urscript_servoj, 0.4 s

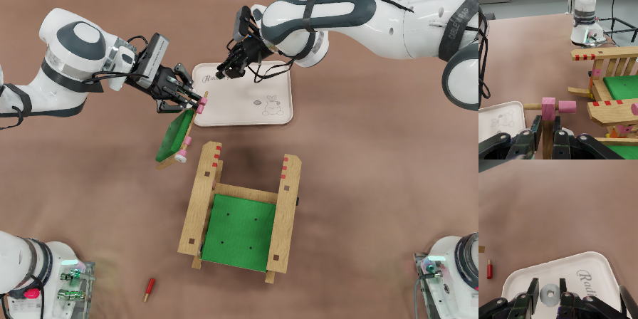R joints 13 53 34 -87 39 151 -79, 539 73 103, -11 75 -66, 96 -8 -26, 25. L joints -13 1 -17 -137 -75 123 131, 359 122 237, -25 -80 -55, -95 30 -1, 14. Camera -82 7 1034, 35 2 -94, -1 -100 -2
servoj([0.2258, 0.9235, 0.6003, -1.5160, 0.6738, 2.6325, -1.3706]) # right
rq_move(181) # right
servoj([-0.2248, 0.0127, -0.2956, -2.3916, -1.3020, 2.1491, 2.2906]) # left
rq_move(212) # left

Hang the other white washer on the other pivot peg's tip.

servoj([0.2572, 0.8371, 0.5369, -1.4981, 0.7003, 2.4096, -0.9492]) # right
rq_move(255) # right
rq_move(255) # left
